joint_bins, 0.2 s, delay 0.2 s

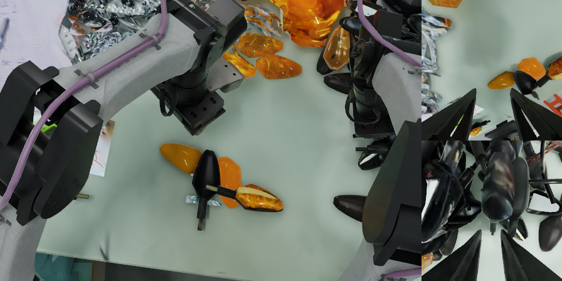R joints -4 115 81 -52 24 80, 382 -323 64, 5 -41 -91, -100 -8 -2, 30. L joints -32 121 98 -68 4 11, 332 10 81, -6 -5 -100, -67 -74 8, 56. Camera 4 -3 839, 36 -4 -93, 13 -99 9

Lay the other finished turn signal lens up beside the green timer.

128 128 128 128 128 128 86 117 131 135 123 131 137 160
